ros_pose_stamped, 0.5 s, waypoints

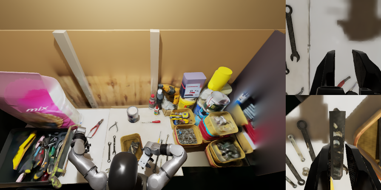R 164 -101 111, -17 8 -98, 50 87 -2, 17. L 206 336 132, -18 -4 -98, -18 98 -1, 22. Camera -50 -61 1051, 66 0 -75, 3 -100 2
right_pose: {position: {x: 0.1637, y: -0.1005, z: 0.1112}, orientation: {x: -0.257, y: -0.962, z: -0.017, w: 0.092}}
right_gripper: {position: 0.0174}
left_pose: {position: {x: 0.2061, y: 0.3359, z: 0.1319}, orientation: {x: 0.089, y: -0.992, z: 0.012, w: 0.090}}
left_gripper: {position: 0.0215}

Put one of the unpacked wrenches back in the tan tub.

right_pose: {position: {x: 0.2237, y: -0.0193, z: 0.1025}, orientation: {x: -0.256, y: -0.963, z: -0.020, w: 0.088}}
right_gripper: {position: 0.0038}
left_gripper: {position: 0.0207}
